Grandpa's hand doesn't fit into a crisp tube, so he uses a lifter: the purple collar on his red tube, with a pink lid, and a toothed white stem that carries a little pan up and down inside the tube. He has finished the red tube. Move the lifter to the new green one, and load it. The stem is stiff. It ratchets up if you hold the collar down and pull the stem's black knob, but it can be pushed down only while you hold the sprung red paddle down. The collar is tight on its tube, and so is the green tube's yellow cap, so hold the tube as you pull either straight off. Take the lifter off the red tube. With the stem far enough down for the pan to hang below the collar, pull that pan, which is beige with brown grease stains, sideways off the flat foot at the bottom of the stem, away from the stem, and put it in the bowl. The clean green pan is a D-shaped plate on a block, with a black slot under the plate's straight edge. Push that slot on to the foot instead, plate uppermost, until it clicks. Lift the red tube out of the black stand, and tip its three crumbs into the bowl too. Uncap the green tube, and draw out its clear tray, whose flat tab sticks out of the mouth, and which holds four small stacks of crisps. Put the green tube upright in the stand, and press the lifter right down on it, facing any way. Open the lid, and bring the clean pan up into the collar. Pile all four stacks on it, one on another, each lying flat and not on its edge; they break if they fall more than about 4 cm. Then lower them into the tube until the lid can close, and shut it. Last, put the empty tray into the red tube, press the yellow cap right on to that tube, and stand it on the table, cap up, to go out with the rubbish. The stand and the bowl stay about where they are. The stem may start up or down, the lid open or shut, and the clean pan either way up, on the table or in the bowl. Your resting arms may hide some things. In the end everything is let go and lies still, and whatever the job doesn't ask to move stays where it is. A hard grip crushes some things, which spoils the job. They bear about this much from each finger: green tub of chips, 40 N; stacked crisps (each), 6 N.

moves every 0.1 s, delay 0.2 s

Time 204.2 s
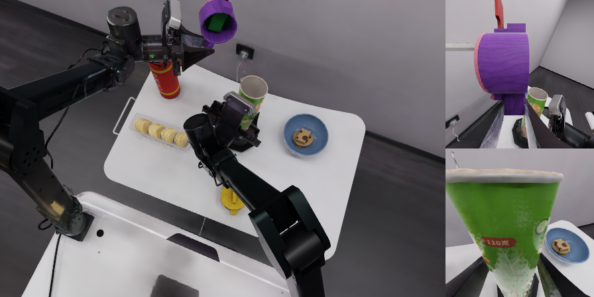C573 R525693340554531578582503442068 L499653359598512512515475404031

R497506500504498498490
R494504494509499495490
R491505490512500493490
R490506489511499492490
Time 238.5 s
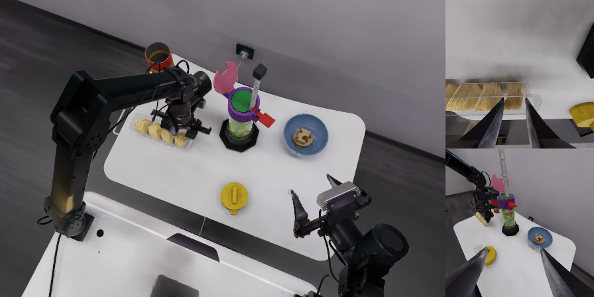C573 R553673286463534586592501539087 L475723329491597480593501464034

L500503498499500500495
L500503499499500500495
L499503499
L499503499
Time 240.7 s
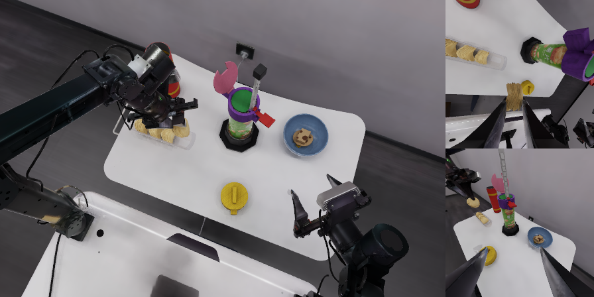C573 R553673286463534586592501539087 L481677321537593498593463504026

L539470507505484484500
L539472510505483484500
L538475513506483483500
L534478514506485484500
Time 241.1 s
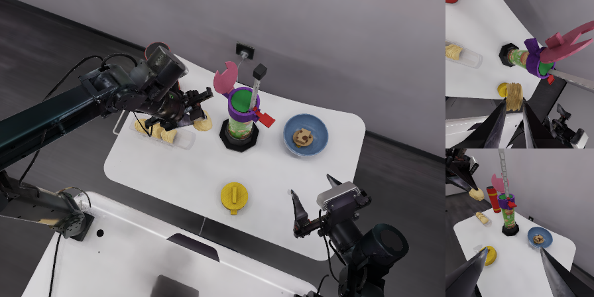C573 R553673286463534586592501539087 L494666321552585511583447518026

L524485512504489488500
L519490513504490489500
L518493514504491490500
L519492514504491489500
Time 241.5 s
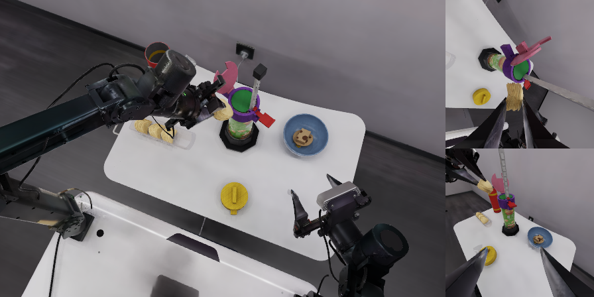C573 R553673286463534586592501539087 L503660324562575525570434527026

L515493511503494492500
L512497510503495493500
L510498510503495493500
L510498510503495493500
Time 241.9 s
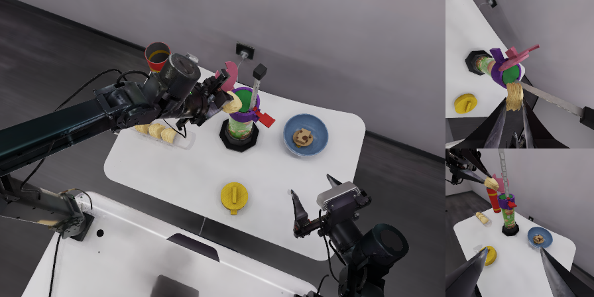C573 R553673286463534586592501539087 L507658328565568533561427531026

L510497510503495493500
L510497510503495494500
L510498510503496494500
L508498508503497495500
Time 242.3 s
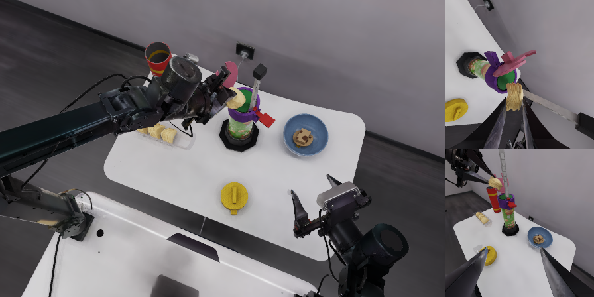C573 R553673286463534586592501539087 L509658330567563539554423532026

L506498506502498496500
L505497504501499497500
L505498503
L505498502
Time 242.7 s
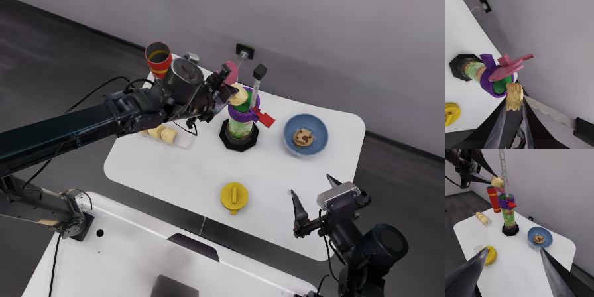C573 R553673286463534586592501539087 L510658332568560542551420533026

L504498502
L504498502
L504498503
L504498503
L504498502
L505497502
L505498502
L504498502
L504497503
L508502505
L512506508
L514509510
L514507510502500497500
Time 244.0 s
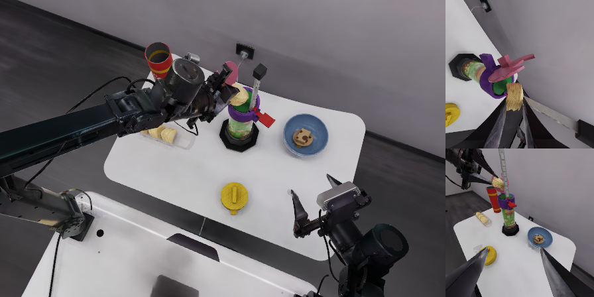C573 R553673286463534586592501539087 L511660332567561542551421533026

L514505509502500497500
L512506508502500497500
L509505506502500497500
L506504505502500497500
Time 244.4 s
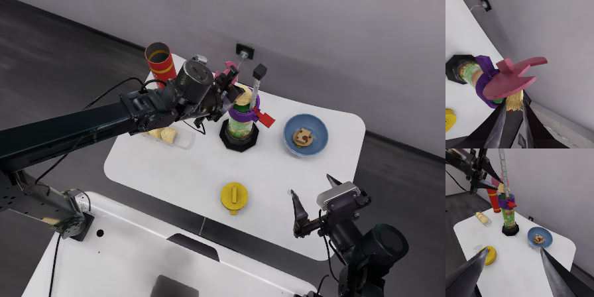C573 R553673286463534586592501539087 L514664335567561542551421534026

L505505504
L504506503
L504504502
L503504502
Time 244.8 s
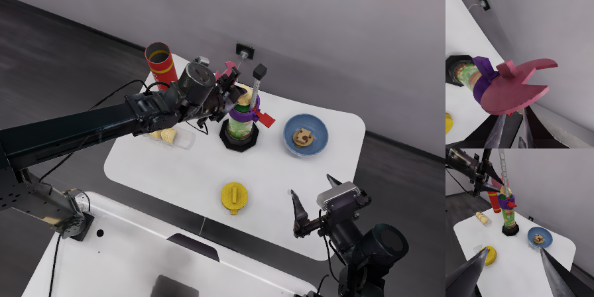C573 R553673286463534586592501539087 L515666336568559543549419533026

L503503502
L503503502
L502503501500501500512
L502503501500501500512
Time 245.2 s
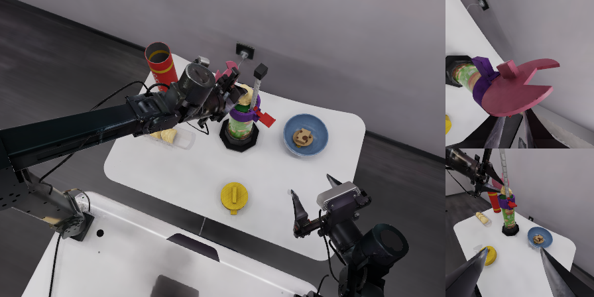C573 R553673286463534586592501539087 L515667336569558543549419532026

L503502501500501500507
L503501501
L503500501
L504499501
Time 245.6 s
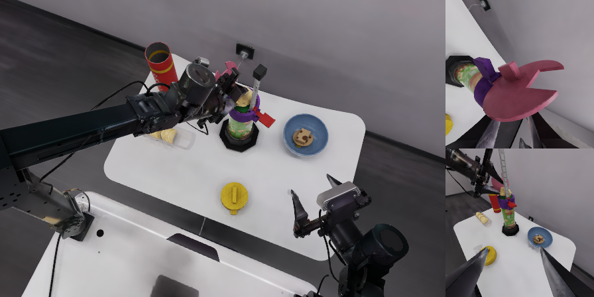C573 R553673286463534586592501539087 L515668336568560543550420533037

L504499502
L504499502
L504499501
L504499501
L500496499
L496493496
L493490494
L493489494
L488486490
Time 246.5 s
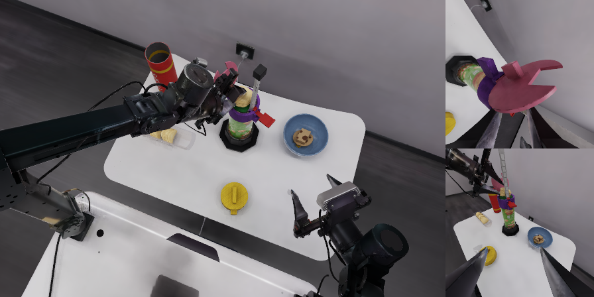C573 R553673286463534586592501539087 L513667335568560543550420533037

L482483486
L479487479500505504500
L479496474499509509500
L481508476498512514500
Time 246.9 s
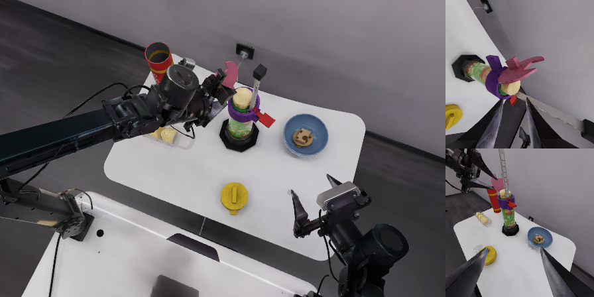C573 R553673286463534586592501539087 L507661331568560543550420533037

L483514480498514516500
L484518486498515516500
L484519490498515515500
L484522495499515515500
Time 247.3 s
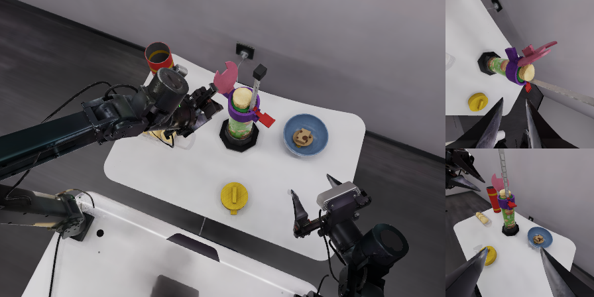C573 R553673286463534586592501539087 L499663322561572532568431527037

L485525497498515515500
L484527500498515515500
L483528502498516515500
L482530505499516515500
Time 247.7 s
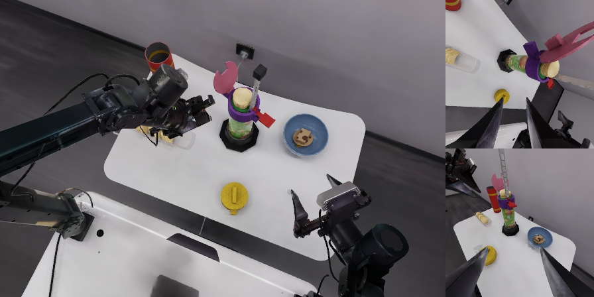C573 R553673286463534586592501539087 L492671320550584520583447515037

L482532506499516514500
L481532508498516514500
L481532509498515513500
L487522506499511509500
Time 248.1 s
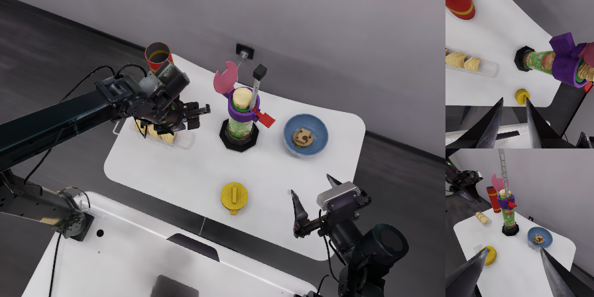C573 R553673286463534586592501539087 L485682322534593510594465500037

L487522507499511508500
L483527509499512510500
L485524509499510509500
L484524509500510510500
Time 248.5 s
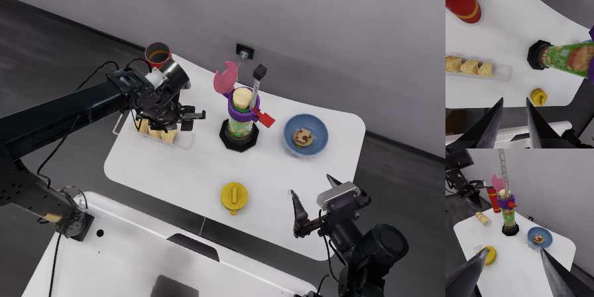C573 R553673286463534586592501539087 L479691325523597503597478487037

L483525509500510510500
L483525509500510510500
L489515506500506506500
L491513505499505504500
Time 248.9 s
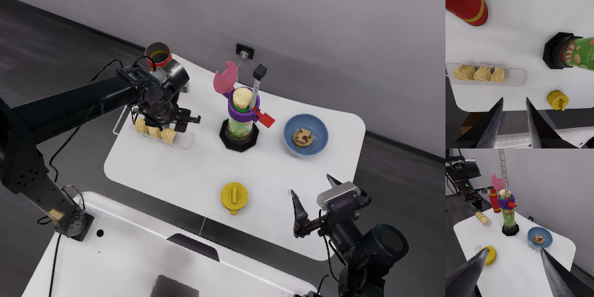C573 R553673286463534586592501539087 L473700328511599500597490476037

L491514505499505504500
L491515505499505505500
L492513504500504504500
L494511504500504503500
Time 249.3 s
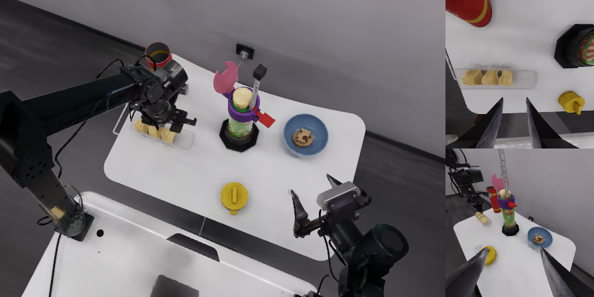C573 R553673286463534586592501539087 L469704330504600499595495470037

L495510504500503503500
L496509504500503503500
L496509504500503503500
L496509504500503502500
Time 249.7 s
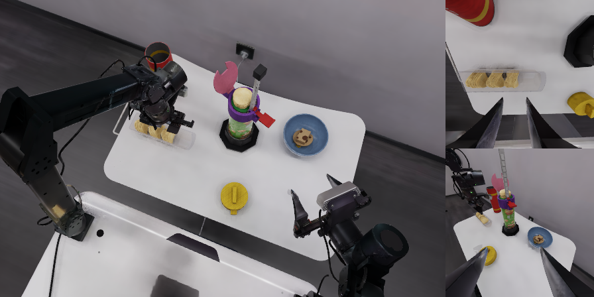C573 R553673286463534586592501539087 L466707331500600498594499466037

L497507503
L499505503
L500504502
L500504501
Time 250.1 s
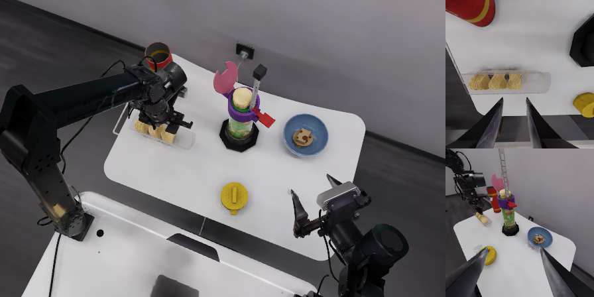C573 R553673286463534586592501539087 L465709331498600498593501463037

L500503501
L500503501
L500503501
L500503501
L500503501
L500503501
L500502501
hold
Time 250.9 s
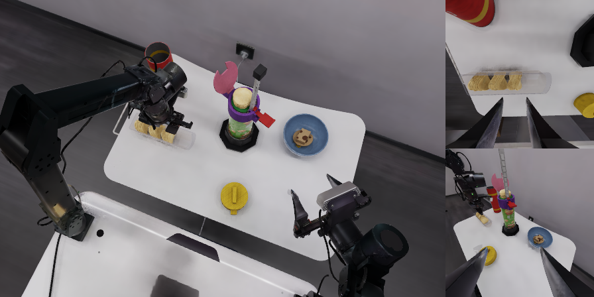C573 R553673286463534586592501539087 L465710331498600498593501463037

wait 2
L500512501
L500523501
L500523501
L502517502
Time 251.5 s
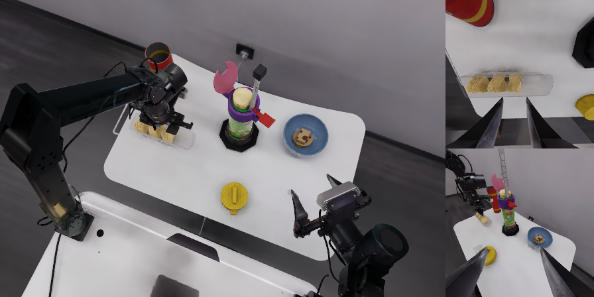C573 R553673286463534586592501539087 L465713332498600498593501463037

L502513502
L501513501
L501514501
L501514501
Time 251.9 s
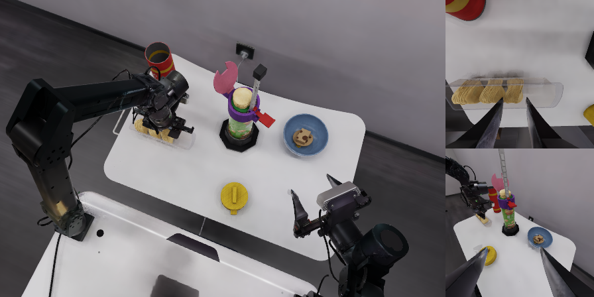C573 R553673286463534586592501539087 L465720332498600498593501463037

L500509501
L500503500
L500500500500499500495
L500500500500499500495
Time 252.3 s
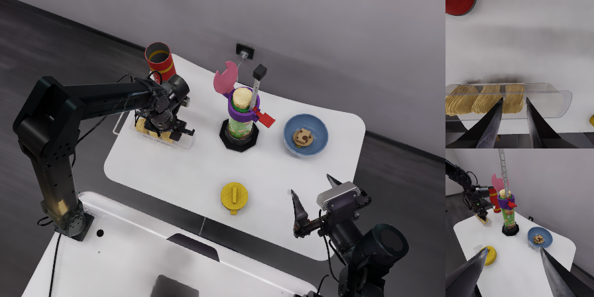C573 R553673286463534586592501539087 L465724332498600498593501463037

L500500500500500500495
L500500500500500500495
L501500500500500500495
L500500500500500500495
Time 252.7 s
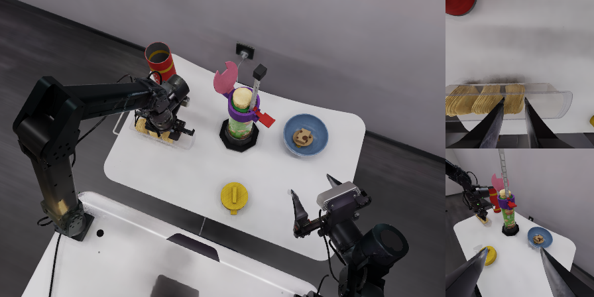C573 R553673286463534586592501539087 L465724332498600498593501463031

hold
hold
hold
hold
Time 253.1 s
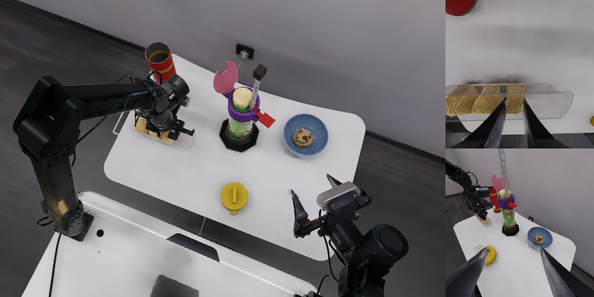C573 R553673286463534586592501539087 L465724332498600498593502463026

L501485500
L501472500
L501461498501497498500
L500460495501494496500
L501465492500488492500
L503471490500484488500
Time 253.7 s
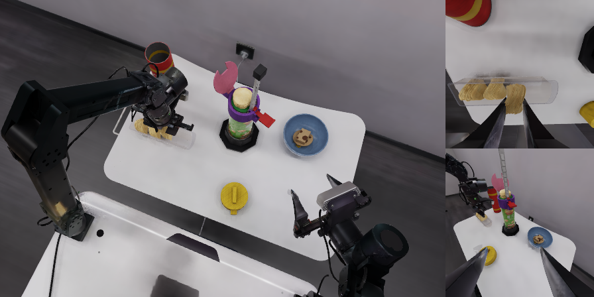C573 R553673286463534586592501539087 L465714332499600500594501465026

L508472488501482486500
L513471489502482485500
L519468491503482484500
L523466490502482484500
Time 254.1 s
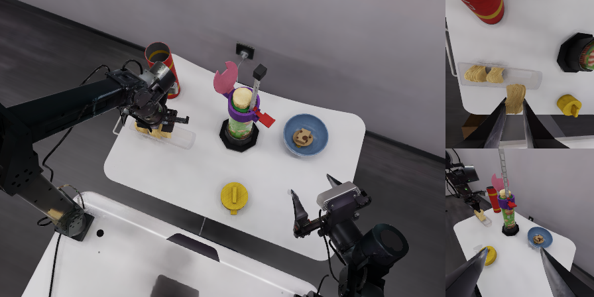C573 R553673286463534586592501539087 L466702329512599503598489482026

L526464490502482484500
L528464490502482484500
L531463491502482484500
L533461493503481484500
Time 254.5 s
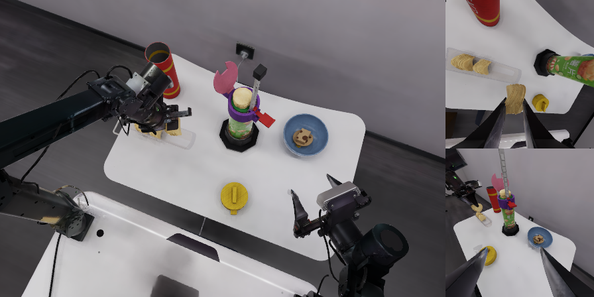C573 R553673286463534586592501539087 L473690326528595512596471502026

L534459497504481484500
L535459498504481484500
L535460501504481484500
L536461503504481483500
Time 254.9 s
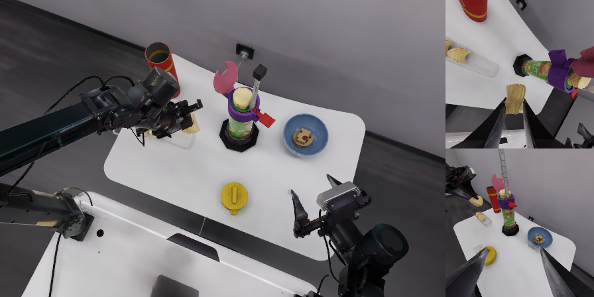C573 R553673286463534586592501539087 L485676322541588523586454520026

L535462507505481483500
L536465508505481483500
L533468513505482483500
L532470517505482483500
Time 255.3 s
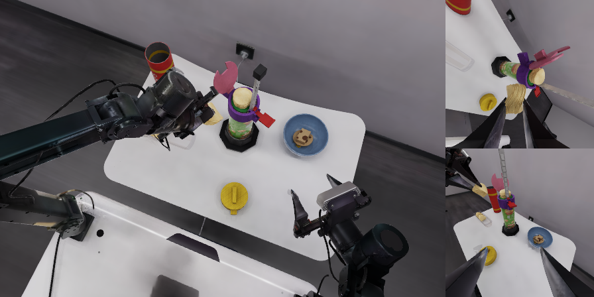C573 R553673286463534586592501539087 L498663322550577538570437534026

L524477517504486486500
L516484513503490489500
L510489510502493492500
L509489508502495493500
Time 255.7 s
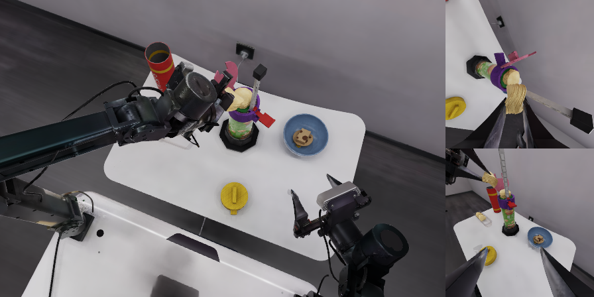C573 R553673286463534586592501539087 L507656327554567552552426542026

L508490507502496494500
L508490507502496494500
L508490506502496494500
L508490506502496494500
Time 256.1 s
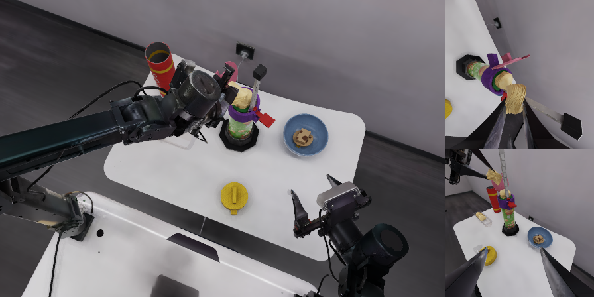C573 R553673286463534586592501539087 L509654330554563556545422544026

L506491504502497496500
L504493503502499497500
L503494501
L502494501
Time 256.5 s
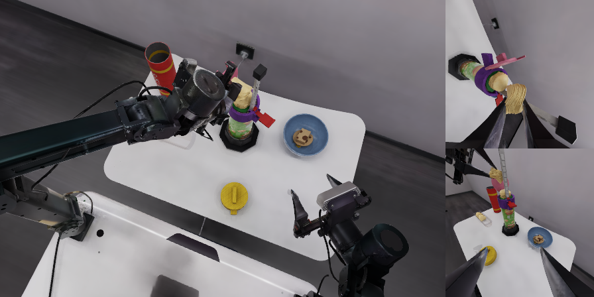C573 R553673286463534586592501539087 L511653331554560558541420545026

L502495501
L502495501
L502495501
L502495501
L502495501
L501496501
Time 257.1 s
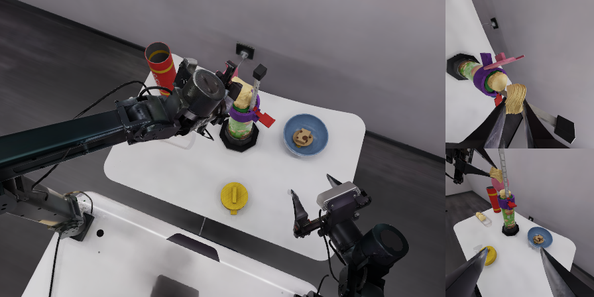C573 R553673286463534586592501539087 L511653331555560559540420544026

L501497500
L500498500
L500498500
L500498500
